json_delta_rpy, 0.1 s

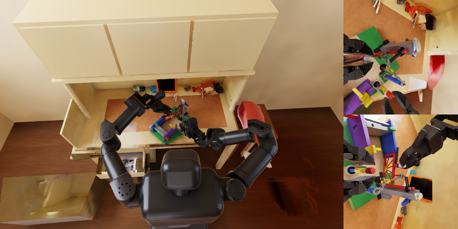R 488 -61 141, 77 42 -48, 48 -88 0, 25. L 596 26 151, 6 -71 -70, -99 -11 2, 13. Camera -165 36 1249, 55 -2 -83, -5 -100 -1

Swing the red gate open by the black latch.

{"left": {"position": {"x": -0.1, "y": -0.5, "z": 0.1}, "grip": 0.00}}
